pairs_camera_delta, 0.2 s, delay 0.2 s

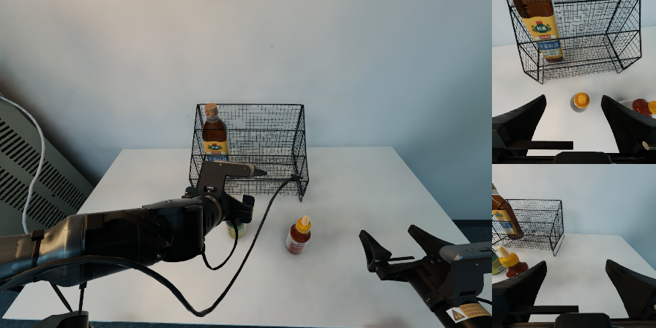R 299 146 392, -8 -50 86, 100 -9 4, 100. L -49 84 443, 14 4 99, 98 13 -14, 92. Camera 555, -2 -69 -72

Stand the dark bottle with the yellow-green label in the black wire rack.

L: position x=+2 y=+45 z=-15 rotation rx=-4.5 ry=+1.8 rz=+3.5 grip=-1
